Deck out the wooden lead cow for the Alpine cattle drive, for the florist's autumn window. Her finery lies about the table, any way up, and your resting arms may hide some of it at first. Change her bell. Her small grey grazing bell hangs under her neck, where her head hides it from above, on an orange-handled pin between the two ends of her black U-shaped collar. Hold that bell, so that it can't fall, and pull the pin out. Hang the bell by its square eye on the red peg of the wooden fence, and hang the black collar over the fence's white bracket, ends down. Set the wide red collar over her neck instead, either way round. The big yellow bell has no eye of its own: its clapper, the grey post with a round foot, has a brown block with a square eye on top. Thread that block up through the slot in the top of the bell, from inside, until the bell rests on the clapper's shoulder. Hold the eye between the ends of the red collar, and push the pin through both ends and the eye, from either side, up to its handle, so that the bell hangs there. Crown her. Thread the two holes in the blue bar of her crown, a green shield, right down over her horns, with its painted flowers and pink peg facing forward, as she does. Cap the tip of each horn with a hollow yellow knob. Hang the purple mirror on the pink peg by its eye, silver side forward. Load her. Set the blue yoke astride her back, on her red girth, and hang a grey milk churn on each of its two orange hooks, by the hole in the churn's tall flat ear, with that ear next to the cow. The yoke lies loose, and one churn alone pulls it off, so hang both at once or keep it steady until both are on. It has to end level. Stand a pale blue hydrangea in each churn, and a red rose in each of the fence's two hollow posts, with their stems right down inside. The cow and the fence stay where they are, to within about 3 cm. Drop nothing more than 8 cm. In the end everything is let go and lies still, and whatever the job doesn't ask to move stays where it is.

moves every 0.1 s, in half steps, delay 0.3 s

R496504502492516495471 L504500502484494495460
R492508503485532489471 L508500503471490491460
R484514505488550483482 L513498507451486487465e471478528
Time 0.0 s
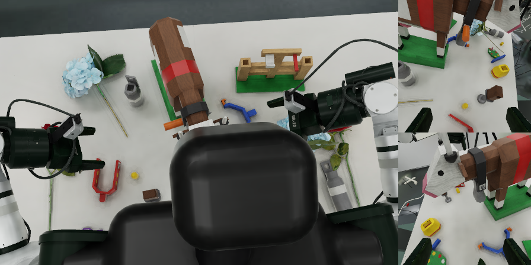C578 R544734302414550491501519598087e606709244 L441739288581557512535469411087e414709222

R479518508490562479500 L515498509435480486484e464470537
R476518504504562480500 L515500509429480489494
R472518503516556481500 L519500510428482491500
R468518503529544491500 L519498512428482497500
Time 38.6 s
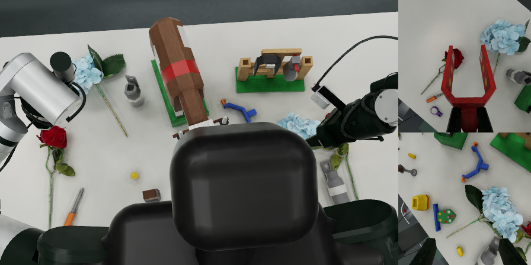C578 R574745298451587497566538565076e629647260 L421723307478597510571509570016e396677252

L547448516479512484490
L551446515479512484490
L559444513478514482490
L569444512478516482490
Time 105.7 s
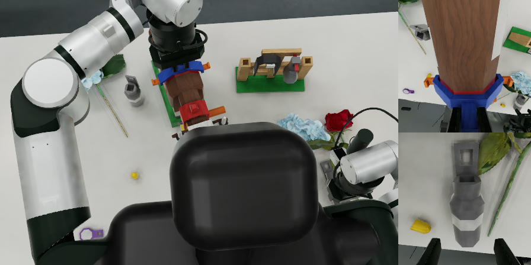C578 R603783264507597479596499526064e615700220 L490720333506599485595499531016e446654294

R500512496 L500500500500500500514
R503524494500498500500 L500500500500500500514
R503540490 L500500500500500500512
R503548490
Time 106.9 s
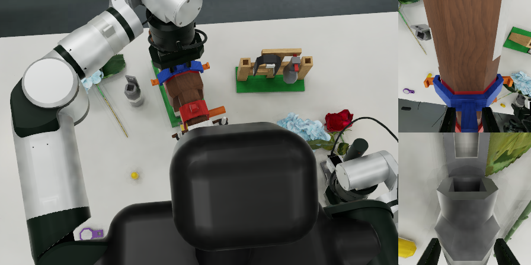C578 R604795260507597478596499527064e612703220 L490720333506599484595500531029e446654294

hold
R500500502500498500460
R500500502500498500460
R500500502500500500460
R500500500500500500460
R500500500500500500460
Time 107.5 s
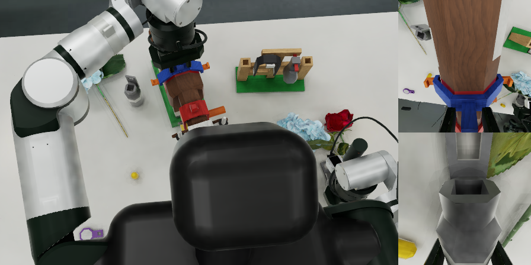C578 R604795261507597478596499528048e612703220 L490720333506599484595500531029e446654294

R500500500500500500460
hold
hold
hold
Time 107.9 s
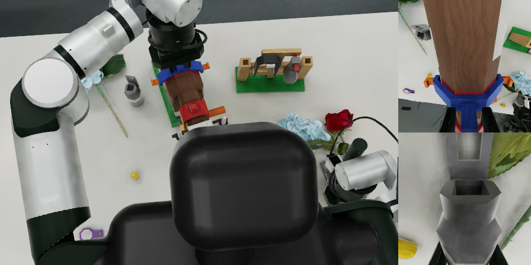C578 R604795261507597479596499528044e612703220 L490720333506599484595500531029e446653294

hold
R500492500 L500492502500500500523
R500486500 L500484502500500500523
R497478506512500503490 L499466506500500500513
R495474510523500508490 L499454508
R491482513541498514490 L464450523506502501500
R488492517557498517490 L429454534510502503500
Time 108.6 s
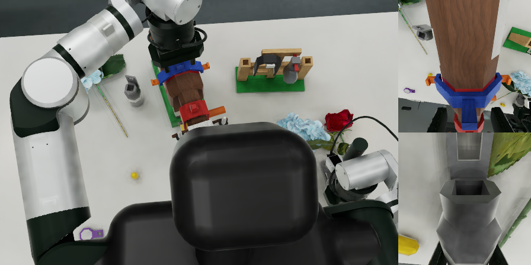C578 R603793261507598480596499528044e612702218 L490718333505599484595500531051e446652294

R487496513557500517490 L415480528520504506500
R487494513553502517490 L426506515528508507500
R487494515549502517490 L438528500530510505500
R489498511545502514490 L448536495530512503500
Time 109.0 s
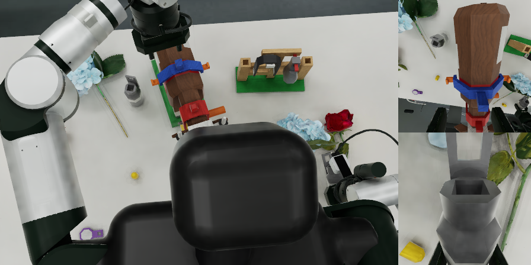C578 R601791266496599513596500529044e611695205 L481709338504599490595499530051e441648292

R489500509541500512490 L457546488532516503500
R489500509535500511490 L461552484536516503500
R491500507531498511490 L464562479538518501500
R489498509529498509490 L464568477540520502500
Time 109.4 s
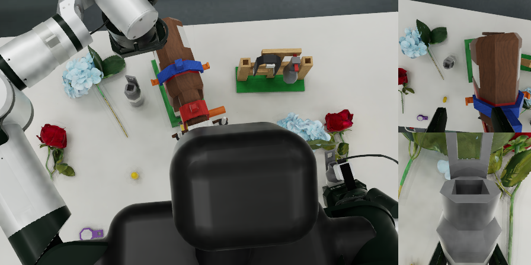C578 R597789271484584551596500529044e611689197 L468714340502599517598495521051e422647285

R485498511533496509490 L468572473536520503500
R478498518539496514490e511530555 L474572472532520503500
R478498522543496514490e490550545 L478572474528520503500
R476498526545498514490 L476576474526518504500
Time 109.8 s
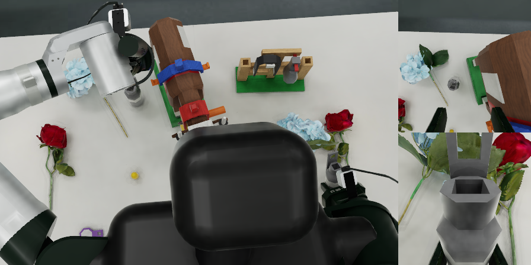C578 R596788273480570568596500528044e617687204 L462724338504591542599492508051e410650277

R469496531543498514490 L478582474524516504500
R466494539541498512490 L478590472522518504500e478580458
R470494537527500509490 L478608472518516506500e486592455
R473498530514500503490 L474622474514512505500
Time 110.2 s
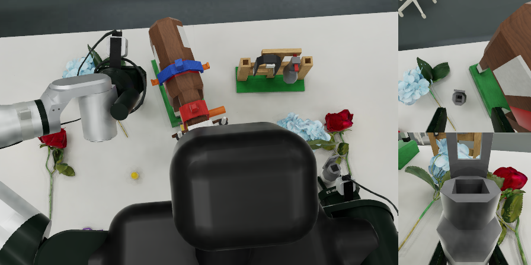C578 R591787278473543586595501530044e615696212 L457738335508579561600495493051e403659269

R487498515506500501490 L484592478506506503500
R495498506 L487558485
L498522496
L500510496
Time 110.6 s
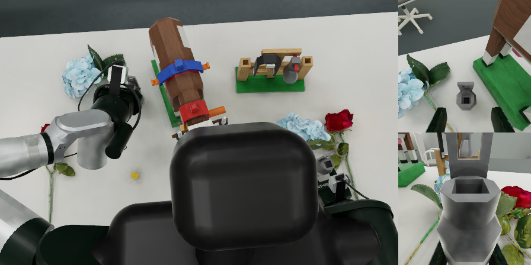C578 R586786285471527592595500530044e608705216 L452758330513571570598501482051e401674262

hold
hold
hold
hold
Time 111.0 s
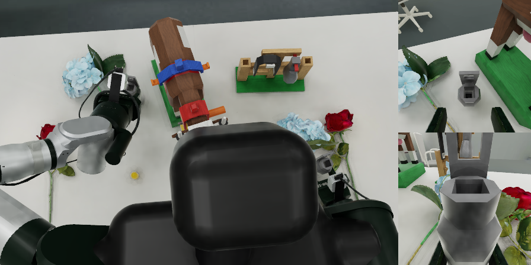C578 R586786285471526592595500530044e607706217 L451763329513571570598501481051e401678261

R500502500
R500504500
R498508500
R496506500
R498506498
R498506498
R498508500
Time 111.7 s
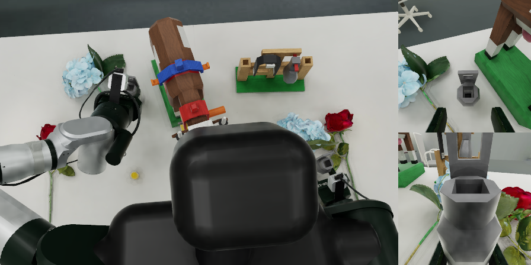C578 R586787285471526592595500530044e607706217 L452763329513571570598500481051e401678261

R498508500
R498506500
R498506498
R498506500
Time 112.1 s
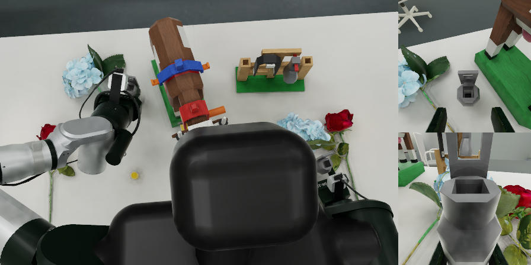C578 R586788285471526592595500530044e606707218 L452763329513571570598501481051e401678261

R498508500
R496508500
R496508498
R498506498
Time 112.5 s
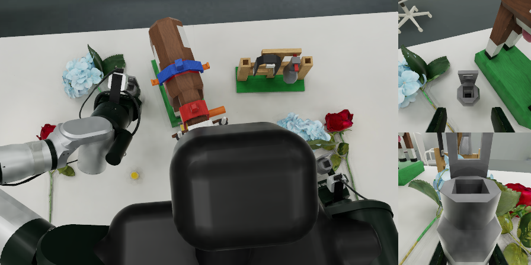C578 R586789285471526592595500530044e605708218 L452763329513571570598501481051e401678261

R498506500
R498508500
R498508500
R498506500
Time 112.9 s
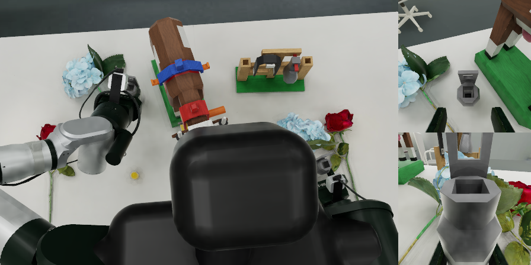C578 R586790285471526592595500530044e604709219 L452763329513571570598501482051e401678261

R498504500
R496504498
R498502498
hold
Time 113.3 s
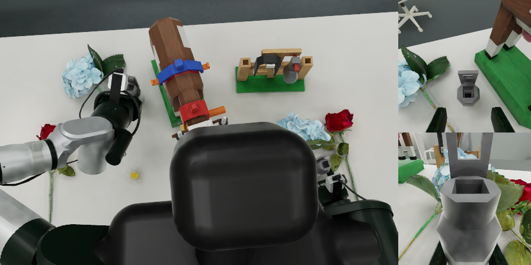C578 R586791285471526592595500530044e602710220 L452763329513571570598501482051e401678261

hold
hold
R498500500500500502514 L501508508
R498500500500500502514 L502518518
R500500500500500500512 L505528529
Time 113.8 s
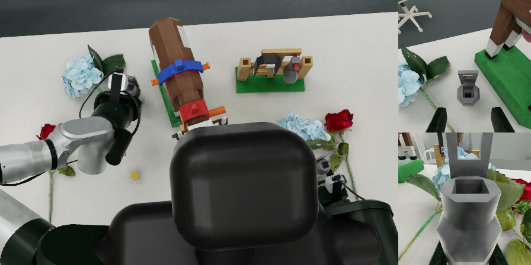C578 R586791285471526592595500530044e602711220 L452763329513571570598501482051e402679261

L507532535502502498500
L507528531
L506524525
L505514514
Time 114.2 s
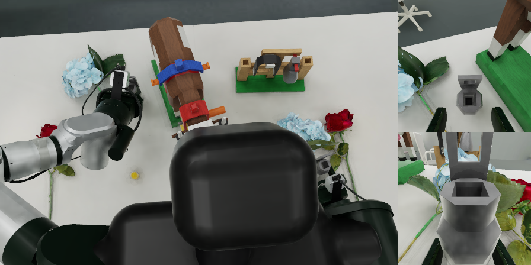C578 R586791285471526592595501530056e602711220 L452768333513571570598500481051e404682263

L503506508
L502500504
hold
hold
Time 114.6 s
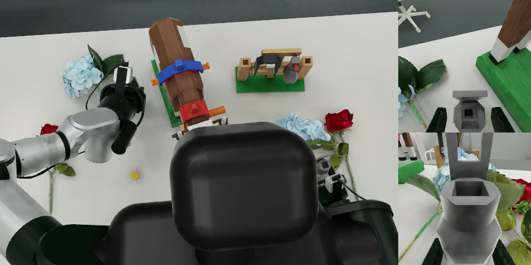C578 R586791285471526592595500530056e602711220 L453772337513570570598500481051e408685264

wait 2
L502498502500500500460
L500498500500500500460
L500500500500500500462
L500500500500500500471
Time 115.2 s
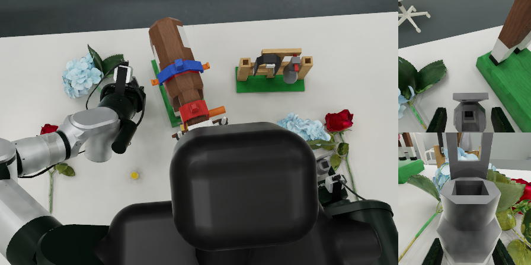C578 R586791285471526592595500530056e602711220 L453772338513570570598500481038e408685265

L498500500500500500470
L498500500500500500470
hold
hold
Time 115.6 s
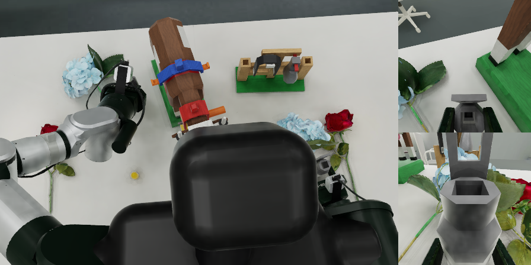C578 R586791285471526592595500530056e602710220 L453772338514570570598500481031e408685265

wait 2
R503498492 L500492500
R505496484 L500482500
R511490469 L509452491502508500490
R514486457 L520426480502518498490
R520492458479488510500 L527414470505546494490
R523496466460476524500 L533412467509570493490
R528492476448470521500 L521428472511574495490
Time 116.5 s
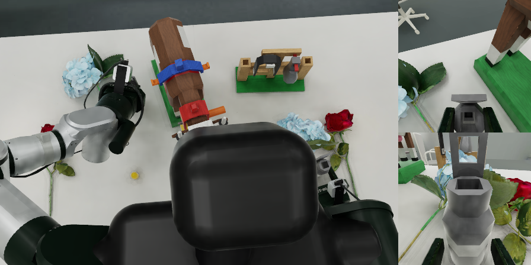C578 R587790281471526592595501530056e604708219 L454766336516570570597500477031e405680264

R522494478440468517500 L520440476509572495490
R519486488446474501500 L512450483509568495490
R519486492451478485500 L509454487509568495490
R510480497464490477500 L515464493509558495490
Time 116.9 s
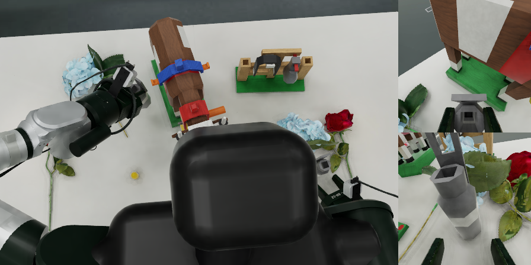C578 R592790273452547575588526540056e618696222 L461750329551565556575498434031e397667260

R508476505477496468500 L524470500509548495490e523488538
R498474504488502475500 L528482505504526496490e521488536
R497472510498504480500 L519492510500506500490
R497474508503506484500 L512498505
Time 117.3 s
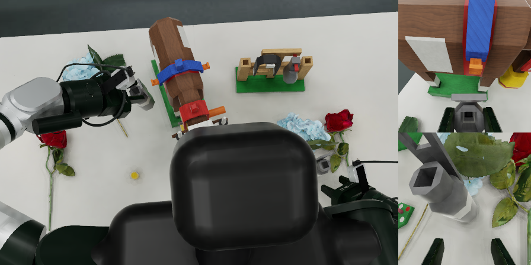C578 R596787272453573550587528541056e629679230 L464742325574560530538500407031e397664261

R493474509505508486500 L506498503
R493468511509508487500 L504498502
R493460515513510489500
R484434517517512490500
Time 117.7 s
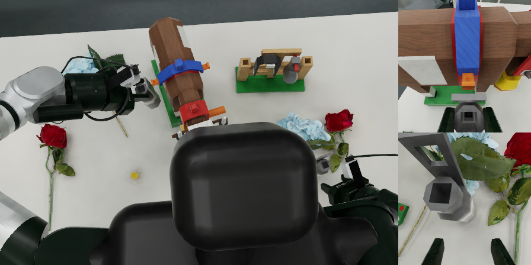C578 R595783273466580549591515539056e629673219 L467741326576559525531500405031e399662265

R472412518519512490500
R479426514513508493500
R487450509506504497500
R494476503
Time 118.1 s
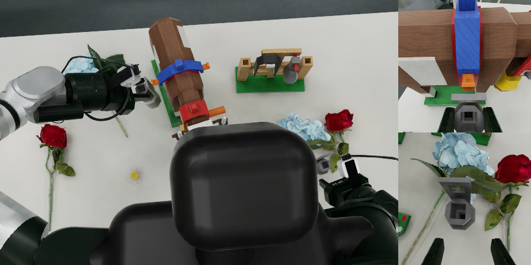C578 R592772275476578558594504534056e618677198 L467740326576559525531500405031e400662265

R498492502
hold
hold
L498502500
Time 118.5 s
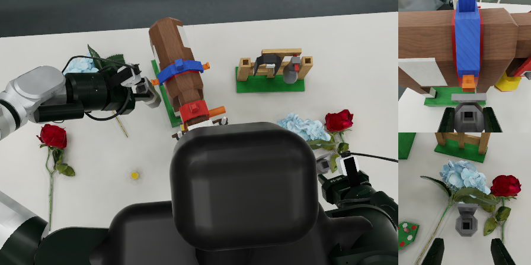C578 R589764276479576561595500532056e611676188 L467740326576559525531500405031e400662265

L498504500
L498504500
L502502500
L504500500
L504500500
hold
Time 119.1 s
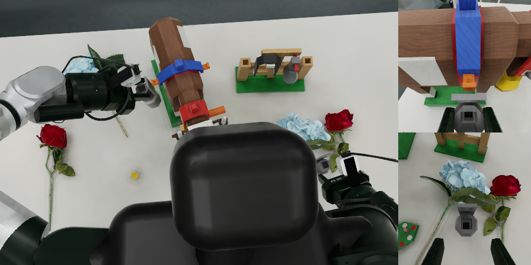C578 R589764276480576562595500532056e611676188 L467741326576559525531500405031e400663265

L504500500
L506500501
L506500501
L506500501
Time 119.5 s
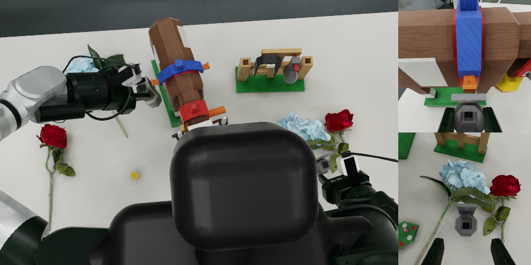C578 R589764276480576562595500532056e611676188 L468741326576559525531500405031e400663266

L506500501
L506500501
L504500500
L506500501
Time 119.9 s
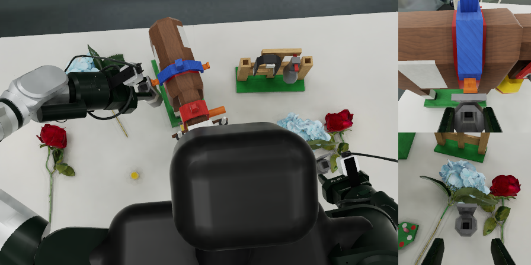C578 R589764276480576562595500532056e611676188 L469741327576559525532500405031e400663266

L506500501
L506500501
L506500501
L506500501
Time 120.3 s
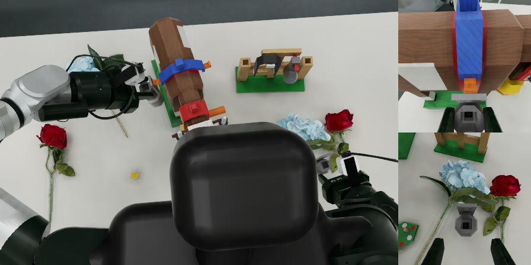C578 R589764276480576562595500532056e611676188 L470741327576559525532500405031e401663266

L506498501
L500500500
hold
hold
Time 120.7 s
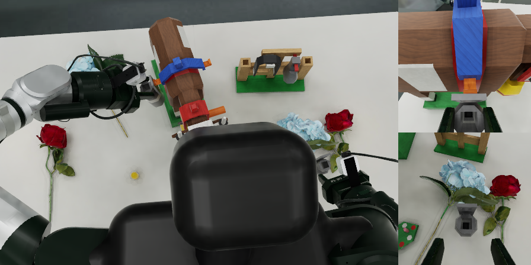C578 R589764276480576562595500532056e611676188 L470741327576560526532500405031e401663267

hold
hold
L508500501
L514498503
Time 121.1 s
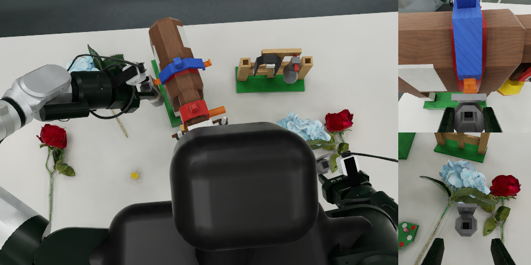C578 R589764276480576562595500532056e611676188 L470741327576560525531500405031e401663267

L510498501500498500490
L502494498
L493494493
L483496490
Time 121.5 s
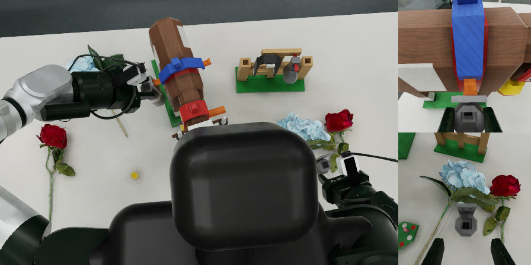C578 R589764276480576562595500532056e611676188 L470742327576560526532500405031e401663267

L481500492
L486500497
L494500499
L494500499
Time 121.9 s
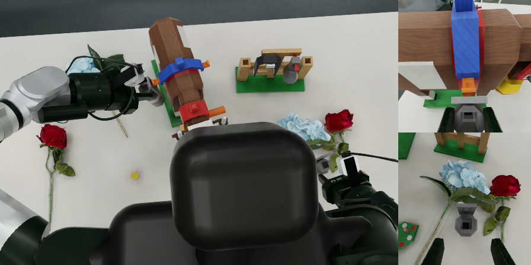C578 R589764276480576562595500532056e611676188 L469741326576559526532500405031e400663266

L496500500
hold
hold
hold
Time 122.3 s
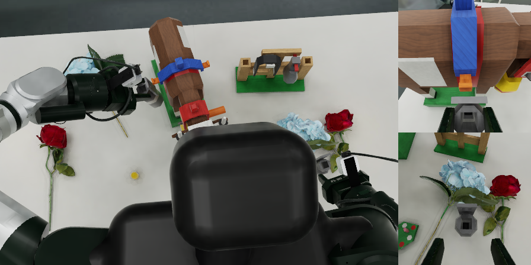C578 R589764276480576562595500532056e611676188 L468741326576559526532500405031e400662265

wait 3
L500502502500500504490
L502502504497498508490
L504498504497498506490
L502498504
hold
L502500502
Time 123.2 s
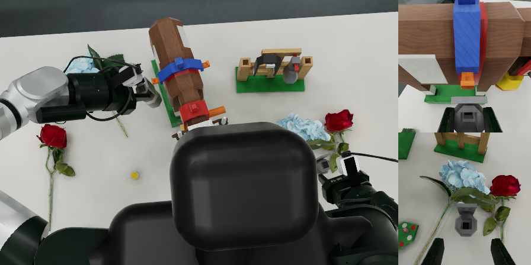C578 R589764276480576562595500532056e611676188 L468741326574562526533500406031e400661266

L504500502
L506500503
L506500503
L506500503
L506500503
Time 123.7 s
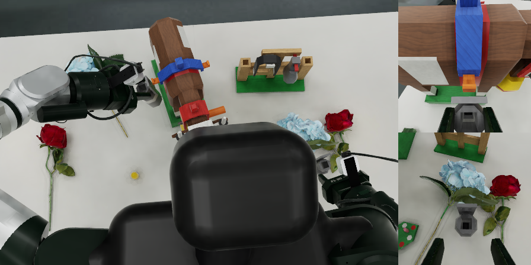C578 R589764276480576562595500532056e611676188 L468741327574562526534500406031e400661266

L506502503
L506502503
L506500503
L504500502
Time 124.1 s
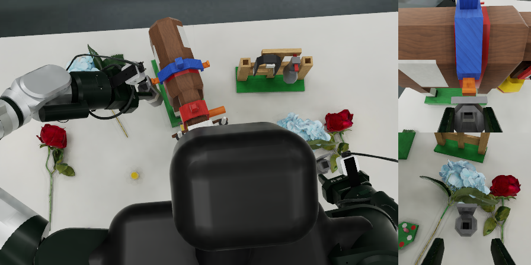C578 R589764276480576562595500532056e611676188 L469741327574562526534500406031e401661267

L504500502
L506500503
L508500503
L508500503
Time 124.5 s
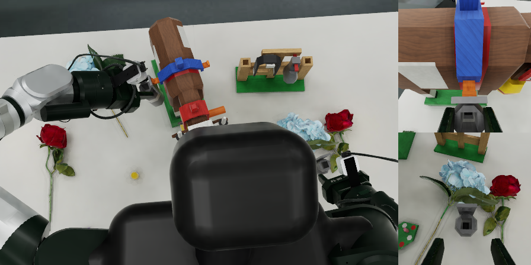C578 R589764276480576562595500532056e611676188 L469741327574562526534500406031e401661267

L506500503
L504500502
L506500503
L506500503
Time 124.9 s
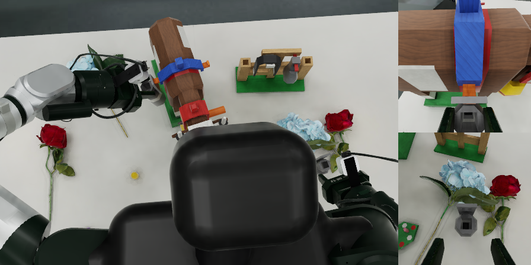C578 R589764276480576562595500532056e611676188 L470741328574562526534500406031e401661268

L506500503
L506500503
L508500503
L508500503
